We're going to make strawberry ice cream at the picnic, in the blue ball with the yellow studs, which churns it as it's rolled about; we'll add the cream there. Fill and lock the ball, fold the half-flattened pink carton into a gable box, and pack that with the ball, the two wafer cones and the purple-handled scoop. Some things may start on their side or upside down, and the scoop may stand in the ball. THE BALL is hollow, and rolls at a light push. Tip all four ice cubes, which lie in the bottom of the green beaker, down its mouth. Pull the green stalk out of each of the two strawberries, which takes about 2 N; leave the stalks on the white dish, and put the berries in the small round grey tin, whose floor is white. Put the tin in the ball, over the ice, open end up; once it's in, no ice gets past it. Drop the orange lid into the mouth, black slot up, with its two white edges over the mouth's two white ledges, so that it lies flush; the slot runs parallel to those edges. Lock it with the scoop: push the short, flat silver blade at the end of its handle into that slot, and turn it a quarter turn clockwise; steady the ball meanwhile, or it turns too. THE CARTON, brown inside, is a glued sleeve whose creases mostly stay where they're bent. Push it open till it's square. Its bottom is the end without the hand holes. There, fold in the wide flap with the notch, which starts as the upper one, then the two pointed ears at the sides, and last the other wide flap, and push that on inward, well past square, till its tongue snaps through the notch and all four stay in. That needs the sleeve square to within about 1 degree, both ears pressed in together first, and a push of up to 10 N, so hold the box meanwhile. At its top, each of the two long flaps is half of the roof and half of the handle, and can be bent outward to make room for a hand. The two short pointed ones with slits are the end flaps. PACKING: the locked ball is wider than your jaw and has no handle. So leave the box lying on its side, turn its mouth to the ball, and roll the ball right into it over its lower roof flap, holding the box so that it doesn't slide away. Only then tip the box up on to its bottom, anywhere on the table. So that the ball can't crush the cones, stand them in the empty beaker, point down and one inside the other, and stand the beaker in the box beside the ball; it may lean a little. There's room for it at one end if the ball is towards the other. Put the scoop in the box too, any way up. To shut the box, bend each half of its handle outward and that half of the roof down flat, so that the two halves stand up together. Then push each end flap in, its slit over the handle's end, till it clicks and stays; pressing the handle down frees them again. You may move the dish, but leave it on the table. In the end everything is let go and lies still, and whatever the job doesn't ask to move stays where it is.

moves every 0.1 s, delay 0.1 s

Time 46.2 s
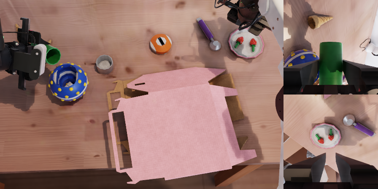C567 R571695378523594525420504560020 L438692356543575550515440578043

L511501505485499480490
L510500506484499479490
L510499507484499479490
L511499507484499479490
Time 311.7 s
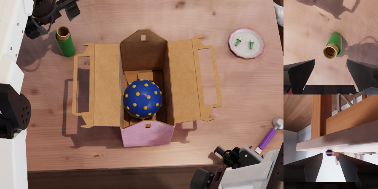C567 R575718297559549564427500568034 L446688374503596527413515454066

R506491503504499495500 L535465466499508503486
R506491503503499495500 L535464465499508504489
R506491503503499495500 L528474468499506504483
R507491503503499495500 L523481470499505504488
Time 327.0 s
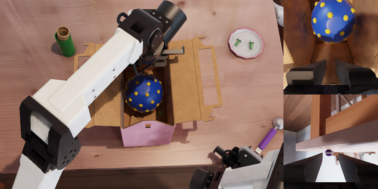C567 R575718297559549564426500568034 L503688348498594533400499497018

R507491503504499496500
R506491503504499496500
R506491503504499496500
R506492503503499495500
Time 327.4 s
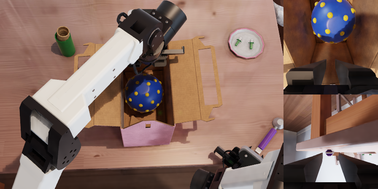C567 R575718297559549564426500568034 L503688348498594533400499497018

R506492503503499495500
R506492503503499495500
R507492503504499495500
R507492503504499495500
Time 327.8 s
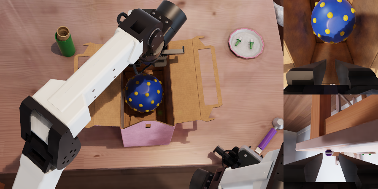C567 R575718297559549564426500568034 L503688348498594533400499497018

R507491503504499496500
R506491503504499496500
R506491503504499496500
R506491503504499495500
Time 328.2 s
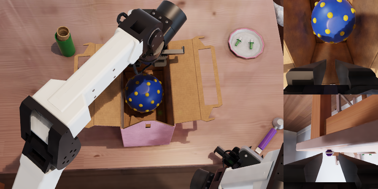C567 R575718297559549564426500568034 L503688348498594533400499497018

R506492503503499495500
R506492503503499495500 L500479493
R507491503503499495500 L500458486
R507491503504499495500 L488459490500498499500
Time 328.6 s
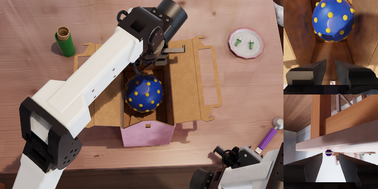C567 R575718297559549564426500568034 L504683347499594533400500497018

R507492503504499496500 L476473498499496499500
R507492503504499496500 L467489510499493498515
R506491503504499496500 L466495516500493496515
R505491503504499495500 L469499518500493495509
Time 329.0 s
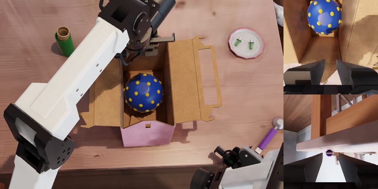C567 R575718297559549564427500568034 L495675348497594533400500491027

R506491503503499495500 L470499520500494494513
R507491503503499495500 L471499520500494494512
R507491502503499495500 L470499520501494495507
R507492502503499495500 L471499519501495495512
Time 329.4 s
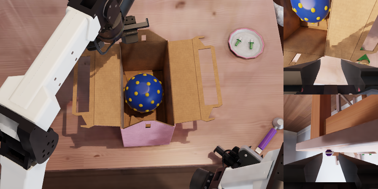C567 R575718297559549564427500568034 L482676355498595532402505480043

R507492502503499495500 L470499519501495495511
R506492503503498495500 L470498519501495495507
R506492503504498496500 L470499520501494495512
R506492503504499496500 L471500520500494495512
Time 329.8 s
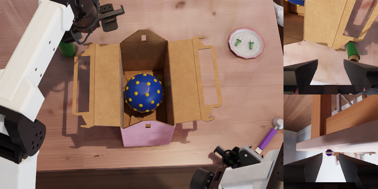C567 R575718297559549564427500568034 L470676361500595533404509473053

R505491503504499496500 L471502520500494495507
R505491503504499496500 L471509517498495495507
R507491503503499495500 L473514515497495496506
R507492503503499495500 L476516513497495496500
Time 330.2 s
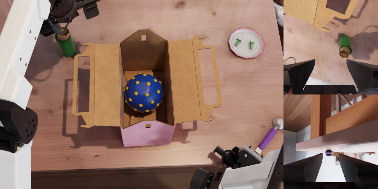C567 R575718297559549564426500568034 L458677368501594533408514464067

R507492503504499495500 L487509507498498497500
R506492502504499495500 L492509506499499498500
R506491503504499496500 L494511505498499498500
R506491503504499496500 L491513506498498498500
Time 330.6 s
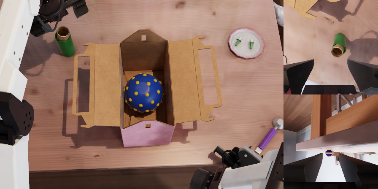C567 R575718297559549564426500568034 L451682372502595530410515458070

R507491503504499495500 L491511505498498498500
R507492503503499495500 L494508504
R506491503503499495500 L497507503
R506491503504499496500 L497506503499500498500
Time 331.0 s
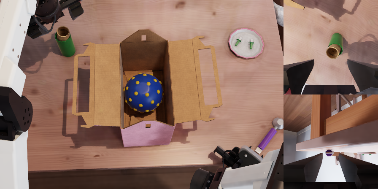C567 R575718297559549564426500568034 L447686373502596528412514455070

R506491503504499496500 L497505504
R507492502504499495500 L496506503499499498500
R506492503503499495500 L497506502
R506491503503499495500 L499503501
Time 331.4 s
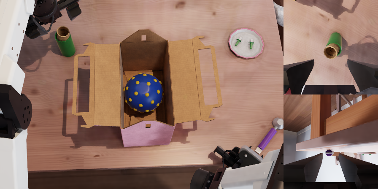C567 R575718297559549564426500568034 L446688374502596527412515454070

R506491503504499496500
R507491502504499495500
R507492502503499495500
R507492503503499495500
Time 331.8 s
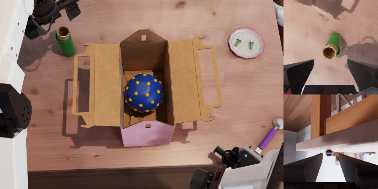C567 R575718297559549564426500568034 L445689374502596526413515454070

R507492503503499495500
R506492503504499496500
R506491503504499496500
R506491503504499496500
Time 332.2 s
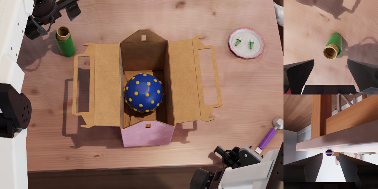C567 R575718297559549564427501568034 L445689374503596526413516454070

R506492503504499496500
R506492503504499495500
R506492503504499495500
R506491503504499496500
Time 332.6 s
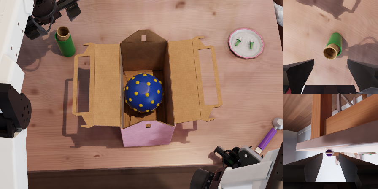C567 R575718297559549564427501568034 L446689374503596526413516454070

R506491503504498496500
R506491503504498496500
R505491503504499496500
R505491504504499496500
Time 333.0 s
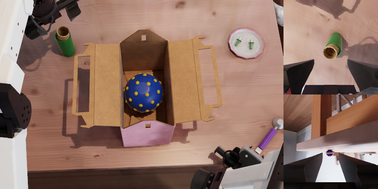C567 R575718297559549564426500568034 L445689374503596526413516454070

R506491503503499495500
R507492503503499495500
R506492503503499495500
R506492503504499495500
R506492503504499495500
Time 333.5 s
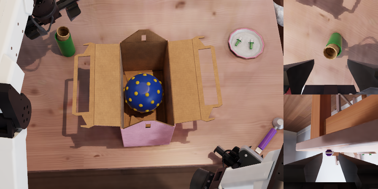C567 R575718297559549564426500568034 L445689374503596526413516454070

R507491502504499495500
R506491503504499496500
R507491503503499496500
R506491503503499496500 L500515500497500501500
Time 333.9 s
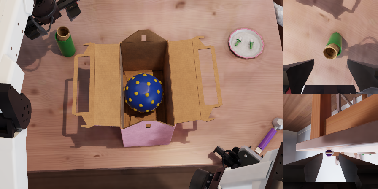C567 R575718297559549564427500568034 L445689374503596526413516454070

R506492503504499495500 L500528499495500501500
R506492503504499495500 L499529499495500501500
R506492502504499495500 L500524502
R506491503504499496500 L500519505
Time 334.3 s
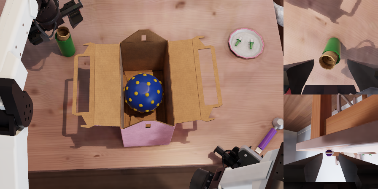C567 R575718297559549564426501568034 L445697374503598521413513453070

R507491503504499496500 L500515504
R507491503503499495500 L500510503
R506492503503499495500 L500507503
R506492503503499495500 L500506501499500500460
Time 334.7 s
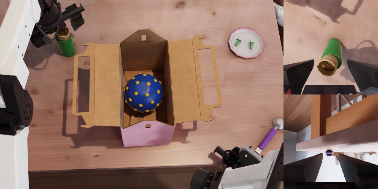C567 R575718297559549564427500568034 L446702375503598522413513453070

R507492502503499495500 L500504500499500500460
R507492502503499495500 L500502500499500500473
R507492503503499495500 L500501500500500501486
R507491503503499495500 L499501499499500501486
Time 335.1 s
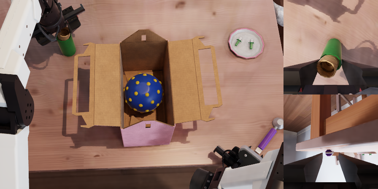C567 R575718297559549564427500568034 L446703376503598522413513453045

R507491502504499496500 L499501499499500501486
R506492502504498496500 L499495499
R506492503503498495500 L499490499
R505492504504499496500 L499487498
